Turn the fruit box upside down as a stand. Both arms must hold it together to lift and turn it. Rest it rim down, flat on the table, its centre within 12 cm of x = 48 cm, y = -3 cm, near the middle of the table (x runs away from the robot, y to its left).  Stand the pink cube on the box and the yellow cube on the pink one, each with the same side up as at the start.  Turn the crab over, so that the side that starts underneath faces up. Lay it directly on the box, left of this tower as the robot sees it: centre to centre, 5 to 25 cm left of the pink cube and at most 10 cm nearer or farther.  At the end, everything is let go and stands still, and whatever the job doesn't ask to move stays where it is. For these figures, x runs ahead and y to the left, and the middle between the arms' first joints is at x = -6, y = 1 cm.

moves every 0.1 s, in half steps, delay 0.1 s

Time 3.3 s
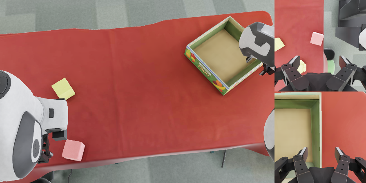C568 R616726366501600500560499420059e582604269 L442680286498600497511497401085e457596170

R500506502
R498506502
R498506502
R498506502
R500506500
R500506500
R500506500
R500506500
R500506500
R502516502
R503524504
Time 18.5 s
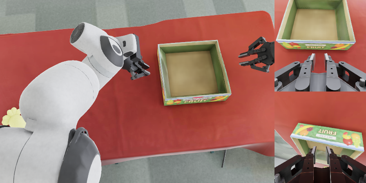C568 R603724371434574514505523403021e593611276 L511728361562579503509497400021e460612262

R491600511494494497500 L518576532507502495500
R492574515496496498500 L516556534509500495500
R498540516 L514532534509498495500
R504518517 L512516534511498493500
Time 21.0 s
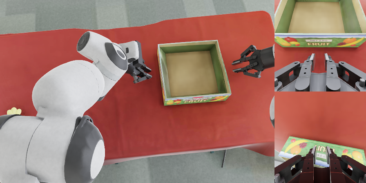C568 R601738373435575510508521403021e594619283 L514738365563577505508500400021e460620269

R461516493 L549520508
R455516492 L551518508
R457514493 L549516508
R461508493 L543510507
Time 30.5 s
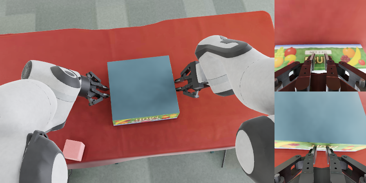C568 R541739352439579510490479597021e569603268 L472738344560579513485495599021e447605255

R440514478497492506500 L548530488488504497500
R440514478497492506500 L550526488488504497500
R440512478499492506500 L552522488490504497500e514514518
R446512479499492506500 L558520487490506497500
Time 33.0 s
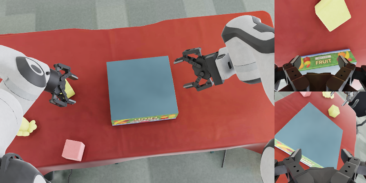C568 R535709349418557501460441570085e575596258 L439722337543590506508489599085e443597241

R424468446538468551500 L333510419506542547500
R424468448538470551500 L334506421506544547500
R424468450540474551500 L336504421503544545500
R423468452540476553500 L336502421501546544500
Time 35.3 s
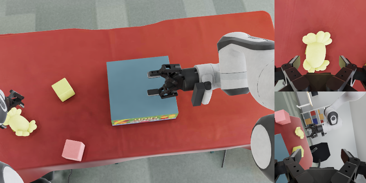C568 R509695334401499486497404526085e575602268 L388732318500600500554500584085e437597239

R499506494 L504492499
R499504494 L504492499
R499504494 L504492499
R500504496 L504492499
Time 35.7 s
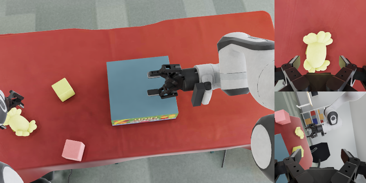C568 R509695334401499486497404526085e575602268 L388732318500600500554500584085e437597239

R500504496 L504492499
R500504496 L504494499
R500504496 L504496499
R499504496
R499504496
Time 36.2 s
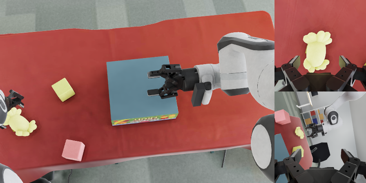C568 R509695334401499487497404526085e575602268 L389731318500600500553500584085e437596238

R499504496
R500504498
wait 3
L492504499498504498500
L484510496498506498500
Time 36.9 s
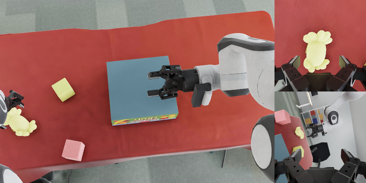C568 R509696334401499487497404526085e575602268 L389731317500600500553500585085e437596238

L476526495498508498500
L472542495498510498500
L476570495498510498500
L480594502500506498500
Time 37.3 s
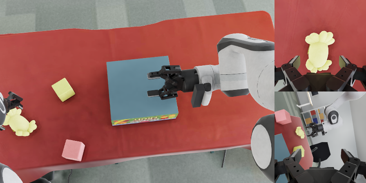C568 R509696334401500487497404526085e575602268 L387732316500600499555501584085e437597239

L485600506
L491598509
L495574511503504494500
L494550515503504494500
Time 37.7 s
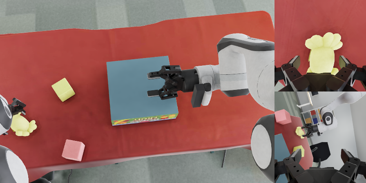C568 R509696334401500487497404526085e575602268 L386745314498600498556503583085e435601246

L492528517503502494500
L492514519505502495500
L492510519505502495500
L494512517505502495500
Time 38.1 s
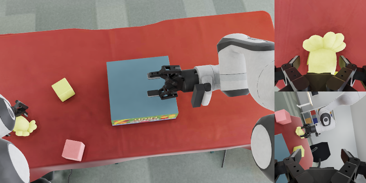C568 R509696334401500487497404526085e575602268 L386747314498600497556503582085e434603248

L494512517505502495500
L494512515505502495500
L494512515505502495500
L494512515505502495500
L494514515505502495500
L494514515505502495500
L494514513
L494514513
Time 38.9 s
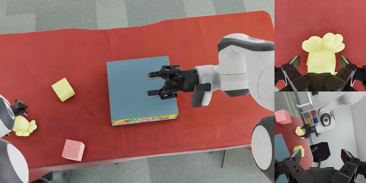C568 R509696333401500487497404526085e575602267 L386747315499600498557502582085e433603248

L494514513
L494512513
L494512513
L495514511
L495514511
L497514512
L497514512
L497514512
L495514511
L495512511
L495512509
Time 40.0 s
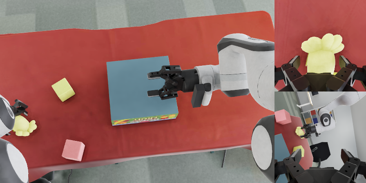C568 R509696333401500487497404526085e575602267 L386747315500600499557501582085e433603248

L495510509
L497508508
L497508508
L497508508
L497508508502500498460
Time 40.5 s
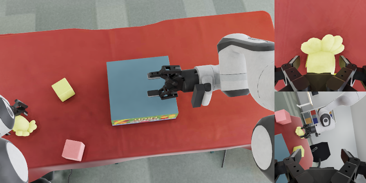C568 R509696333401500487497404526085e575602267 L385748315500600499557501582085e433603249

L497508508502500498460
L497508508502500498460
L497508508500502498460
L497508508500502498460
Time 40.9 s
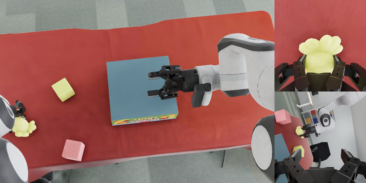C568 R509696333401500487497404526085e575602267 L385748316500600499557501582049e433603249

L497508506500502498460
L497508506500500498460
L498506504500500498460
L498488504
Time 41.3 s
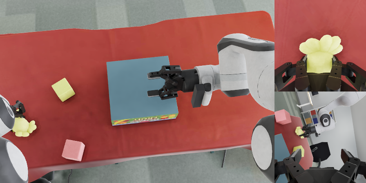C568 R509696333401500487497404526085e575602267 L385748316500600499557501582044e433604249

L498470504
L507426505501502494490
L518386502501504490490
R500500500 L560372505503510474490
R498502500 L598372508507516459490
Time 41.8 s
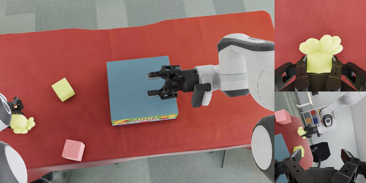C568 R509696333401500487497404526085e575602267 L386741318502600500557499582044e434601246

L639394513511522443490
L663418516514524435490
L671436521515526431490
L672444523517526430490
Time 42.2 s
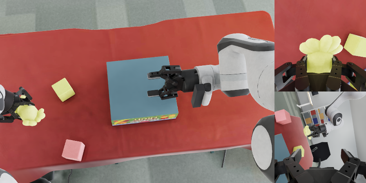C568 R509696333401500487497404526085e575602267 L406726322530595505561477576044e437596237

R498504500 L670444525521526430490
R498504500 L668442527523524430490
R498504500 L666442529525524431490
R498504500 L664442528527522429490
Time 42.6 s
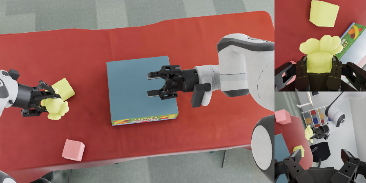C568 R509696333401500487497404526085e575602267 L436716327566575510555444562044e438596237

R498504498 L664446530529520429490
R498504498 L661448532531518429490
R498504500 L661450532533516430490
L663448534533514428490
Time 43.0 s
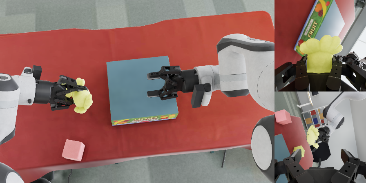C568 R509696333401500487497404526085e575602267 L459709331586549513538421549044e437598240

R494504501 L657448534533510430490
R488504499 L651448533533508431490
R472504497 L616458524525506445490
R458504495 L584468518519506458490
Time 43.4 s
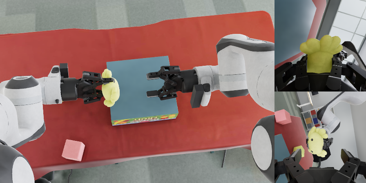C568 R507696333401500488497404527085e575602267 L486701336598511514506405531044e436603249

R447504491 L543478511511504473490
R443504491 L517482508508504485490
R453504490 L503484504503502490490
R465502494 L500484500503502494490
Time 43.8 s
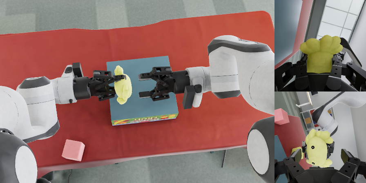C568 R501696332401499487497404527085e573602267 L492700338599502513499404527044e435606253

R482502496 L500486498501502494490
R494500499 L500488496501502494490
L500488496501502494490
L500488496501502494490
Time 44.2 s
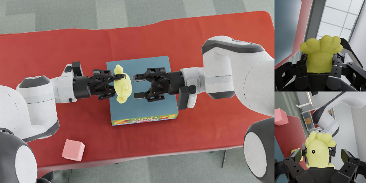C568 R497696332401500487497404527085e572602267 L491700338599502514498404526044e435606253

L500488496501502494490
L500488496501502494490
L500490496
L500494498
hold
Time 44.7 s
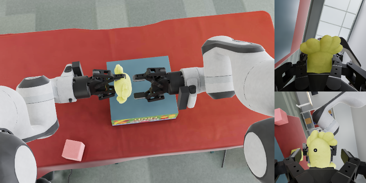C568 R497696332401500487497404527085e572602267 L492699338599500513497404526044e435606253

hold
hold
R494500499
R486500498
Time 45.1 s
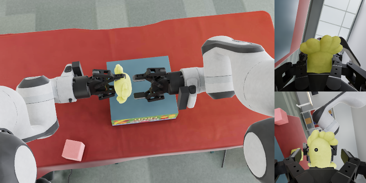C568 R497696332401500487497404526085e571602267 L492698338599500513496404526044e435606253

R472500497
R463500493
R457500493
R453500492
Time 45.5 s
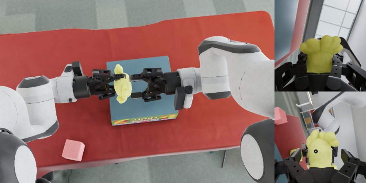C568 R494696332401500488497404526085e570602267 L492698338599500513496404526044e435606253

R459500493
R468500494500498498500
R480500498
R490498501
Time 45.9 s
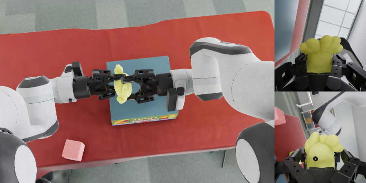C568 R488697330401500487496404526085e568602267 L492698338599499513496404526044e435606253

R496496503
R496496503
R496496503
R496496503
R498496504
R500496502
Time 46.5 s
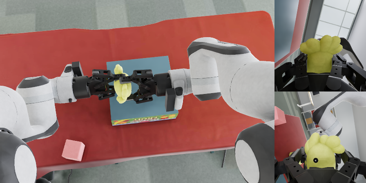C568 R487697330401501487496403526085e568602267 L491698338599499513496404526044e435606253

R504496502
R504498502
R504498500
hold
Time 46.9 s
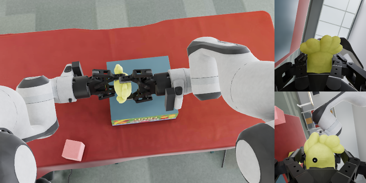C568 R487697331401501487496403526085e568602267 L491698338599499513496403526044e435606253

hold
R502498500498500500460
R502498500498500500460
R502498500498500500460
R501502494500498500460
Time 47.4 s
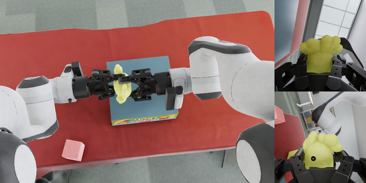C568 R488697332401502488495404527058e568602267 L491698338599499513496403524044e434606254

R497492492501496504460 L504504497
R495490489501496504460 L505508495
R495490489501496504460 L505508495
R495490489501496504460 L505508495
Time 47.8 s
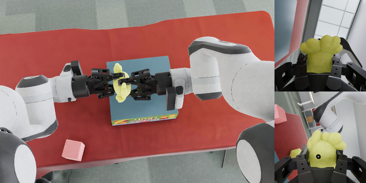C568 R488698332401502488495404527051e568602267 L491697338599498513495403525044e434606254

R495490489501496504490 L505506495
R495490489501496504490 L505506495
R495490489501496504490 L505506495
R495490489501496504490 L505506495
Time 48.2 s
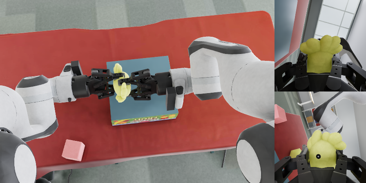C568 R488698332401502488495404526050e568602267 L491698338599498513495403526044e434606254

R495490489501496504490 L505506495
R495490491501496504490 L505506495
R495490491500496504490 L505506495
R495490491500496504490 L505506495
R495490491500496504490 L505506495500500502540
R495490491500496504490 L505506495500500502540
R495490491500496504490 L505506495500500502540
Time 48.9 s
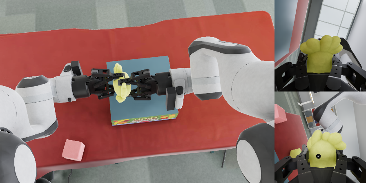C568 R488697331401502488495404526050e568602267 L491698338599498513495404526051e434606254

R497494494 L504506497500500502534
L502504500500500502522
R506508503 L498502504502500502510
R508512503 L495500505
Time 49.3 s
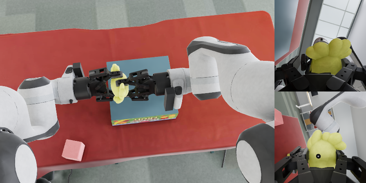C568 R486695330401499486497403526050e568602267 L492698337599498512495404527085e435606254

R508512503 L495498507
R508512503 L495498507
R508512503 L495498507
R508512503 L495498507
R508512503 L495498507
R508510503 L495498505
R504506500 L495498505
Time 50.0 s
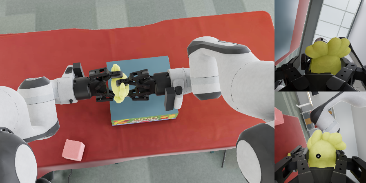C568 R487696331401500487496404526050e568602267 L492699337599499513495404527085e435607254

R502504500 L498498504
hold
hold
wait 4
L484500496
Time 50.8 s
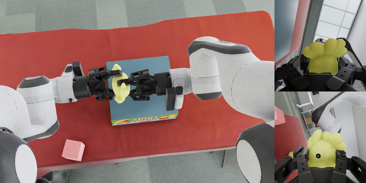C568 R487696331401501487496404526049e568602267 L492698338599499513496404526085e434607254

L468500494
R500504500502500496490 L429500487
R500506502505498493490 L392502481502502502500
R501514508517498474490 L379506465504502515500
R502516516531496458490 L381510453505502525500
